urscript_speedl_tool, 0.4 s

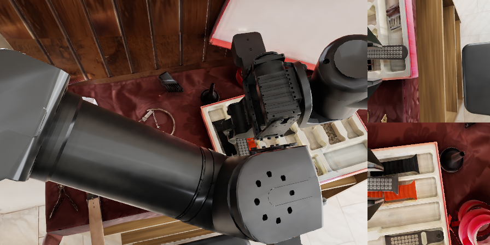R 121 574 247, -1 99 12, 99 -1 15, 37. L 115 566 155, -5 95 30, -99 0 -16, 41. Camera 627, 0 90 43, 100 0 0

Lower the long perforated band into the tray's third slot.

speedl(in_tool([0.000, 0.001, 0.000, 0.00, 0.00, 0.00]), a=5) # right
rq_move(166) # right
speedl(in_tool([0.011, -0.027, 0.003, -0.02, 0.03, 0.06]), a=5) # left
rq_move(160) # left
